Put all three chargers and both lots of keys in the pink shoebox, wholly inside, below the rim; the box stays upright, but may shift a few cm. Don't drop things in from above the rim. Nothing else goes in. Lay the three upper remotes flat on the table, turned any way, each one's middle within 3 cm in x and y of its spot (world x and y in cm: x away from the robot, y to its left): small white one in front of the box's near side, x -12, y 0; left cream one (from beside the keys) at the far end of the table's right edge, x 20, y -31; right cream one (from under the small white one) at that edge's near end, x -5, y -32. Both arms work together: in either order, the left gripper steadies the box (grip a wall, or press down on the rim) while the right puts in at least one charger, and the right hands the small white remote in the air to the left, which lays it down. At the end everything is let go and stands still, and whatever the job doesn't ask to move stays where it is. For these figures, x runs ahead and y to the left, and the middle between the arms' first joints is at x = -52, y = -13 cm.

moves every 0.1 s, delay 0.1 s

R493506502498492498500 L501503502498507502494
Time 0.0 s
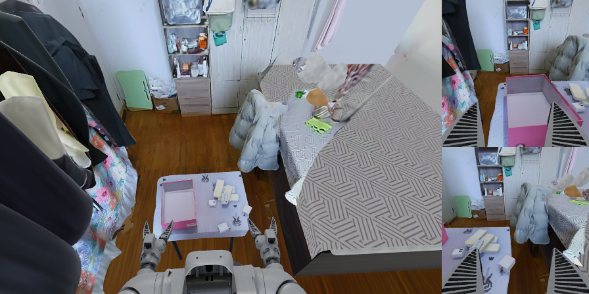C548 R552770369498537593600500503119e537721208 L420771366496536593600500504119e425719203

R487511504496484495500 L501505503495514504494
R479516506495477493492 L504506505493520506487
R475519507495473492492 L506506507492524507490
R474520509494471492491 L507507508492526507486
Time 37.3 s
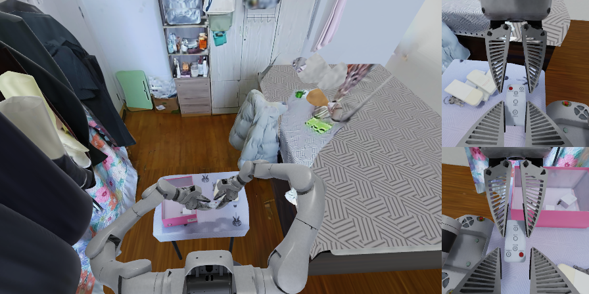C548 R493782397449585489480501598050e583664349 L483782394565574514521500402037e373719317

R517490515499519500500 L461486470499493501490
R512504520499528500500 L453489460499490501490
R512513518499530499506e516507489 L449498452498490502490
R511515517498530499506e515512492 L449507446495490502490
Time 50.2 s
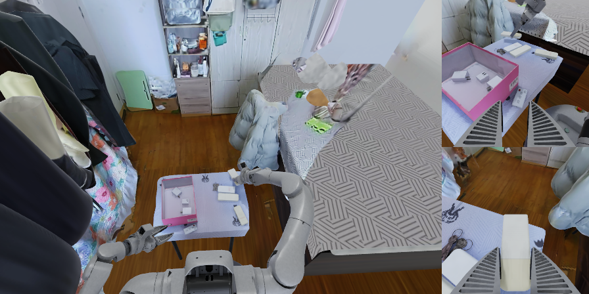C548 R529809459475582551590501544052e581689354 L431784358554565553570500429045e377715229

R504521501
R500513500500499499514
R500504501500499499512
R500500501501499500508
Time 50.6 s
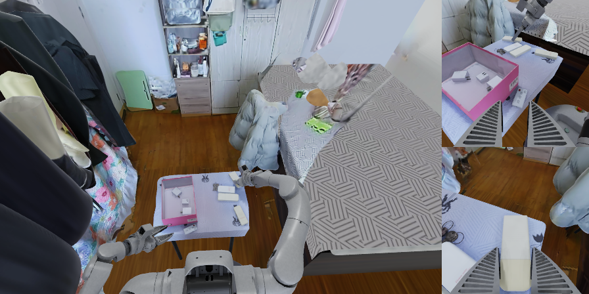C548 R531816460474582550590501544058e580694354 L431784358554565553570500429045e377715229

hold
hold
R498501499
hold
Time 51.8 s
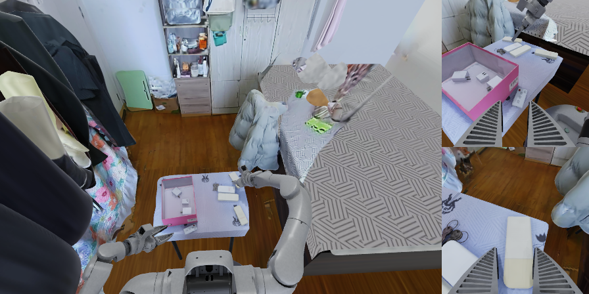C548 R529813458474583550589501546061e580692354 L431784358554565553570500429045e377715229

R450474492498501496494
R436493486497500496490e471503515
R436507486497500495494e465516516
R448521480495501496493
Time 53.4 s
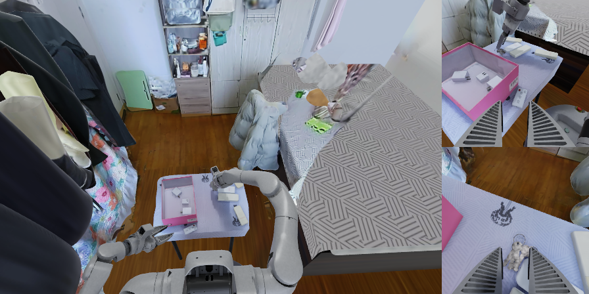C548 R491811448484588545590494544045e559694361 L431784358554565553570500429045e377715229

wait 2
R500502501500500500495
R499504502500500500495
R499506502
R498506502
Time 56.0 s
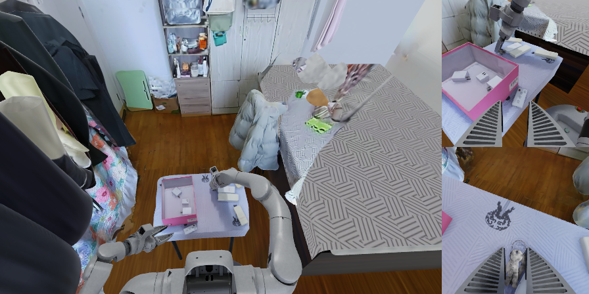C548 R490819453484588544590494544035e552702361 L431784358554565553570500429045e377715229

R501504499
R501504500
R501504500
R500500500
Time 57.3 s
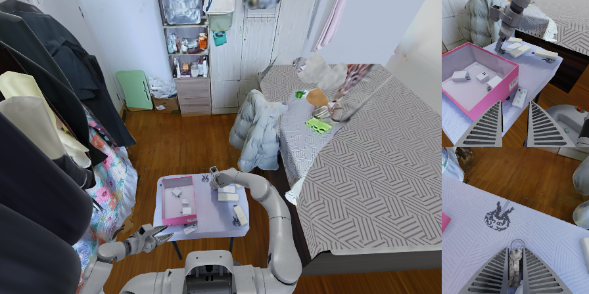C548 R490819454484588545590494544022e551703361 L431784358554565553570500429045e377715229

R500500499500500500492
hold
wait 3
R500483500
R500466500
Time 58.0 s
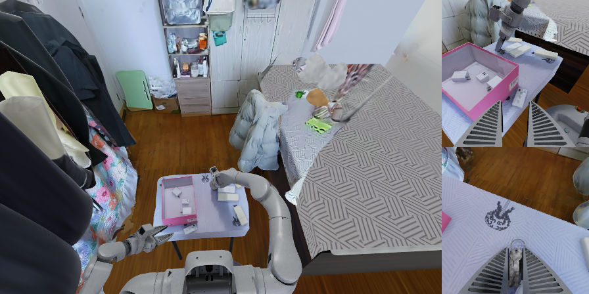C548 R490818453484588544589494544022e552701361 L431784358554565553570500429045e377715229

R488449497501499502490
R475440492502497503490
R467439489502496503490e510473500
R465440487502496503490e507478499
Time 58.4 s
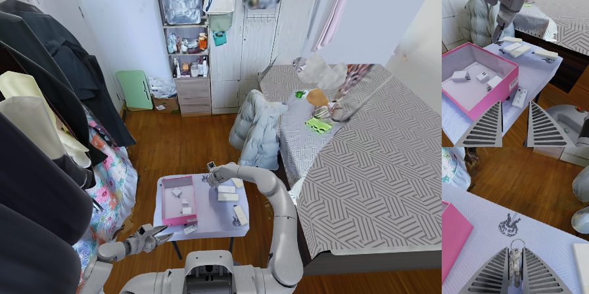C548 R483799450481587545588495547022e556690362 L431784358554565553570500429045e377715229

R464451483502495502490
R457454481503494503490
R448465477503493504490
R441474474503493505490
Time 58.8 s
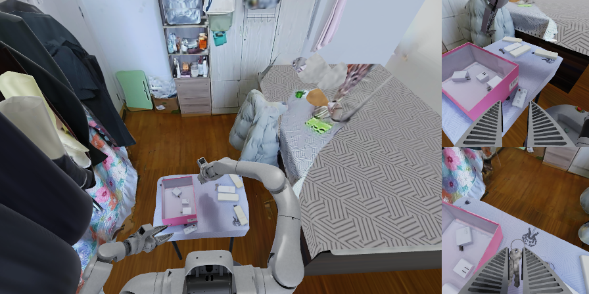C548 R468781442475585546585497553022e556682362 L431784358554565553570500429045e377715229

R438487471503492504490e484513503
R437495471504492504490e481521504
R443519468502492504490
R441525469502492504490
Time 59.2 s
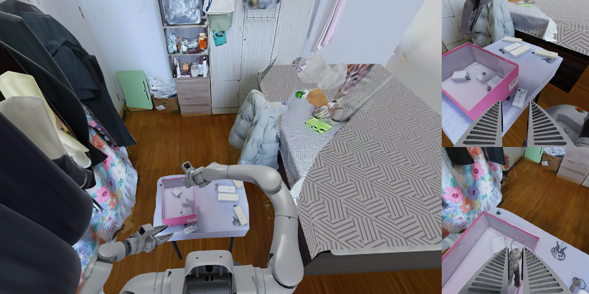C548 R445776431465581547579499561022e550686363 L431784358554565553570500429045e377715229

R450539474502494504490
R460551481502495503490e477548496
R472558485500497502490e481552492
R477559486499498502490
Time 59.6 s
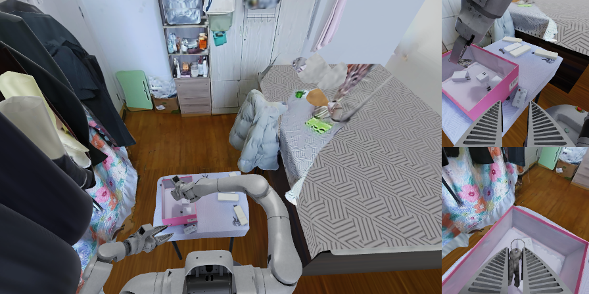C548 R428792422458578547574499568022e541699362 L431784358554565553570500429045e377715229

R483549490
R487540492500499501490
R492528497
R496521499e496520492
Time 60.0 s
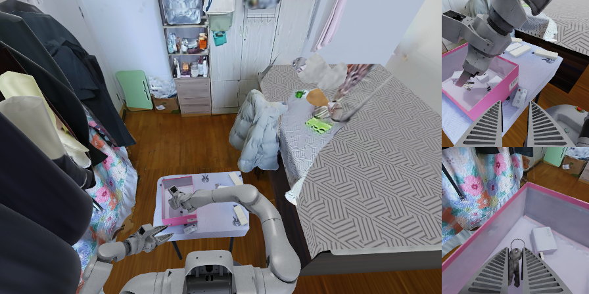C548 R422810418456577545572501569022e535712358 L431784358554565553570500429045e377715229

R498510501500500501514e499514495
R499505498499500501511
R500501501500500500507
hold
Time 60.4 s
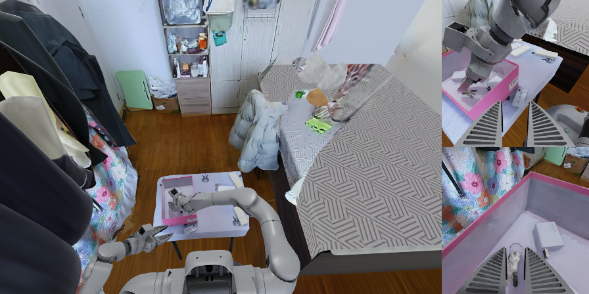C548 R422814418455577545572501569030e535716357 L431784358554565553570500429045e377715229

R499499501
R498499502
hold
hold
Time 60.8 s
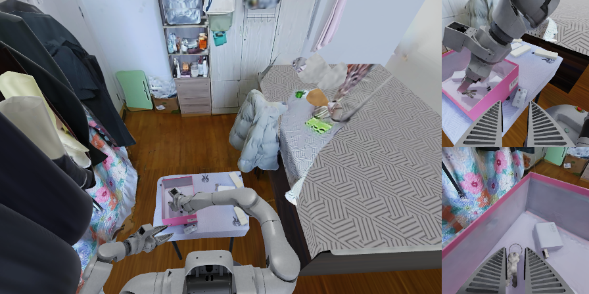C548 R422814418455577545572501569030e535716357 L431784358554565553570500429045e377715229

hold
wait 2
R504484500
R509468499500501500500
R524455507499505500505
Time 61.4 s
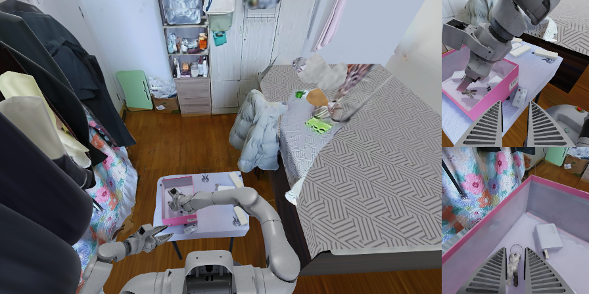C548 R422810418455577545572501569030e536714358 L431784358554565553570500429045e377715229

R536450514498507499505
R543449519498509498507e532476506
R544450520498509499505e531478504
R552463518497510499508
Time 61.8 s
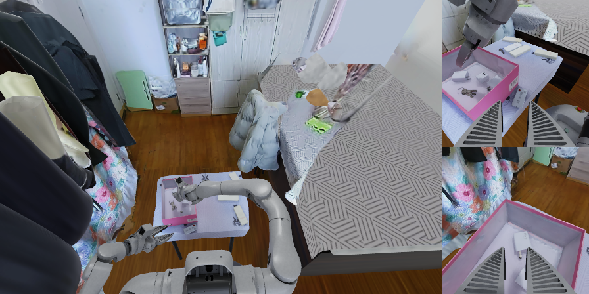C548 R435791423461579547579502562037e546704361 L431784358554565553570500429045e377715229

R556466522497511498506
R559477523497511498509
R561486524497512498507
R561502523496512498508
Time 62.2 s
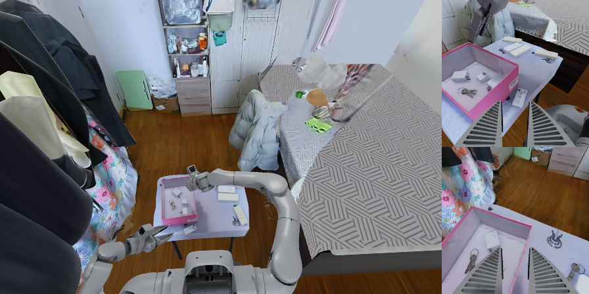C548 R457780432471582549587502549046e558698361 L431784358554565553570500429045e377715229

R559512523497512499506
R556528521497512499508
R551541517496511499506
R544549515497509499506
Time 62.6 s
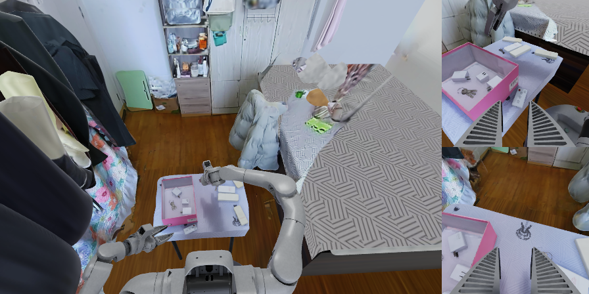C548 R478787442480585550594502535055e566699359 L431784358554565553570500429045e377715229

R540550514498508499500
R533545509497507499505
R528538508498506499500
R519527506499504499500
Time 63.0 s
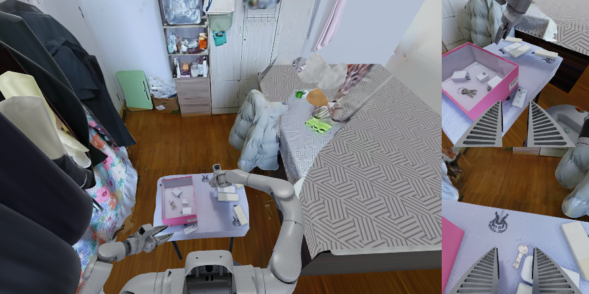C548 R493804448486586549597502525060e567706357 L431784358554565553570500429045e377715229

R514521503499503499500
R507511502
R503505500
hold
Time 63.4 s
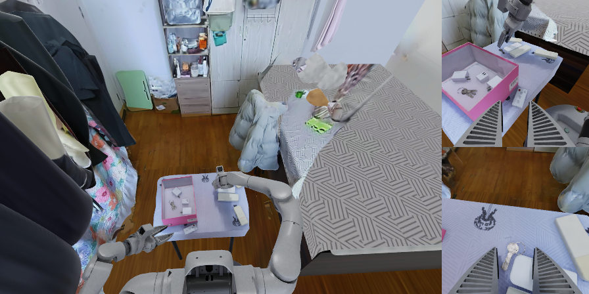C548 R497811449488587548598501522061e567710357 L431784358554565553570500429045e377715229

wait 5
R500502501
R500504502
R500505503
R500503501
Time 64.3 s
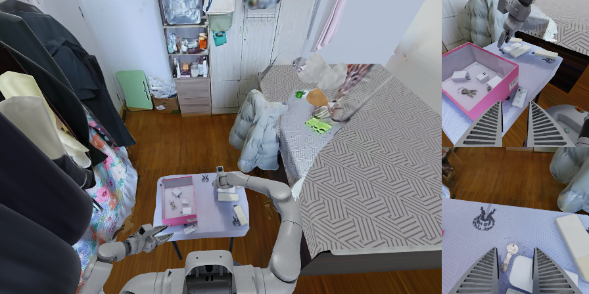C548 R497812450489587548598501521061e566710357 L431784358554565553570500429045e377715229

R500504501500499500496
R500505502
R500505502
R500504500
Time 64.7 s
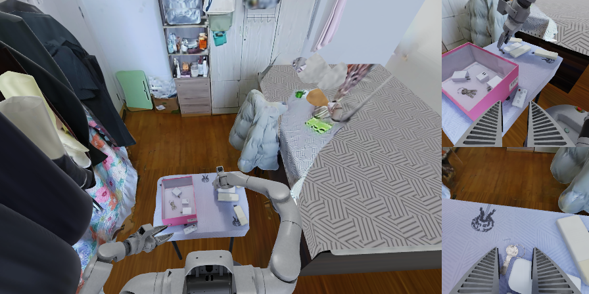C548 R497813451488587549598501522057e565711357 L431784358554565553570500429045e377715229

R500504500
R500505501
R500506502
R500504501
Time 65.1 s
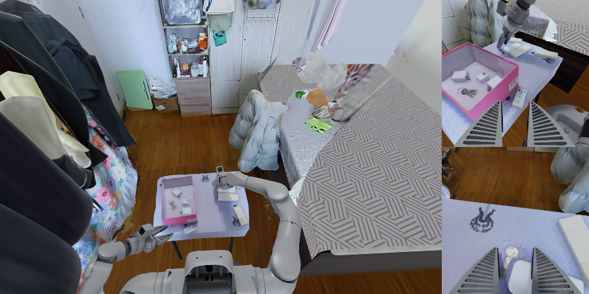C548 R497815452488587549598501522057e564712357 L431784358554565553570500429045e377715229

R500504501
R500505501499499499500
R500506501
R499503501
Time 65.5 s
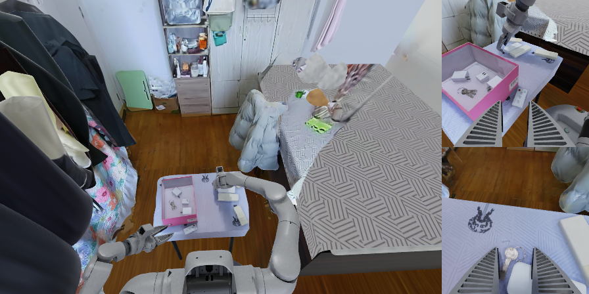C548 R497817453488587548597501522057e562713357 L431784358554565553570500429045e377715229

R499504501
R500505502
R500506502
R500504500
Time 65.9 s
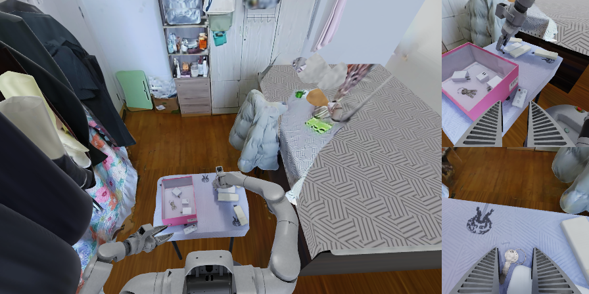C548 R497818454488587548597501522057e560714357 L431784358554565553570500429045e377715229

R500503499
R500502499
R500502499
R500502499
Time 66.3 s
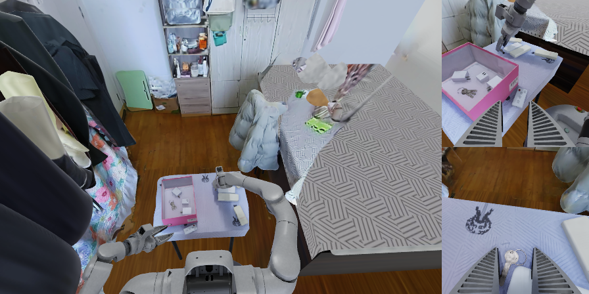C548 R496819455488587548597501523057e559714357 L431784358554565553570500429045e377715229

R501503499
R501503499
R500502499
R500500500
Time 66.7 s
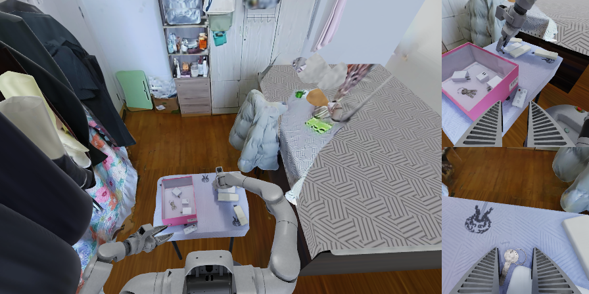C548 R497820454488587548597501523057e559714357 L431784358554565553570500429045e377715229

hold
hold
hold
R499501500500500500470
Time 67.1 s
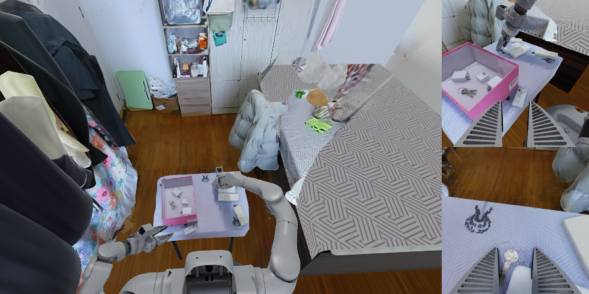C548 R497820454488587548597501523057e559714357 L431784358554565553570500429045e377715229

R500500500
R500500500500500500518
R500500500500500500522
R499500499500500500515
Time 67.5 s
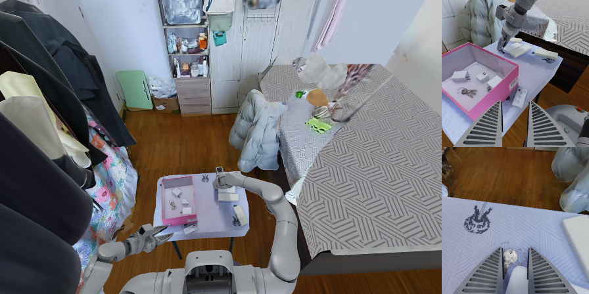C548 R497820454489587548597500522048e559714357 L431784358554565553570500429045e377715229

hold
R499499500500500500471
R499500499500500500471
R499500499500500500488
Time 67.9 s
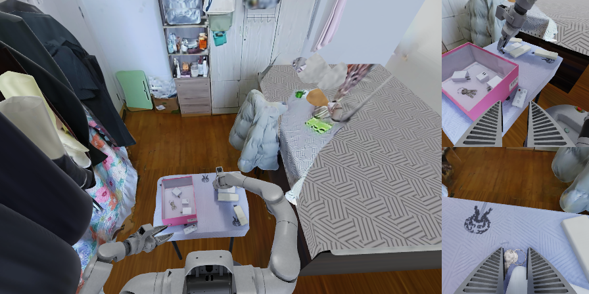C548 R497819455489587548598500522037e559714357 L431784358554565553570500429045e377715229

R499500499500500500492
R499500499500500500492
R499500500500500500492
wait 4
R500483500
R500467500
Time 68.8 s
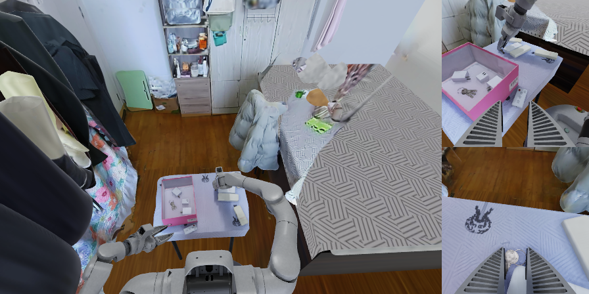C548 R497819454489587548597500522036e560713357 L431784358554565553570500429045e377715229

R487450497501497501490
R476443492501495502490
R467443488502493502490e507481503
R464444487503493502490e503483503
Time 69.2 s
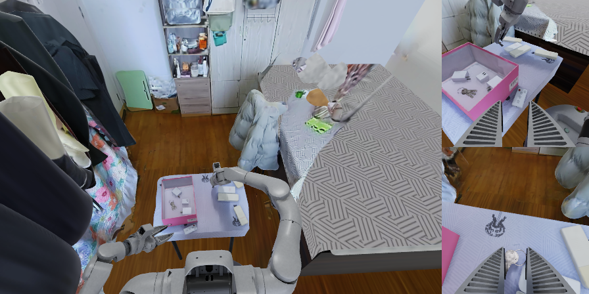C548 R490801451486587548596501527036e563706359 L431784358554565553570500429045e377715229

R461454483503492501490
R455455482503491501490
R447464478503490502490
R442473475503489502490
